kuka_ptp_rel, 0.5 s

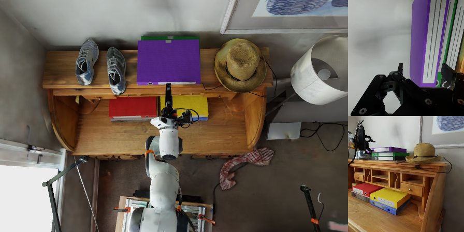R joints -3 -1 1 -138 -12 225 -84, 672 26 716, 99 11 -5, -5 -2 -100, 74. Camera 261 -41 1794, 24 3 -97, 10 -99 0

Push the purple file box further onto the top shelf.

PTP_REL {A1 0.43, A2 8.68, A3 1.07, A4 10.95, A5 1.85, A6 -2.44, A7 -1.38}
GRIP(74.1)
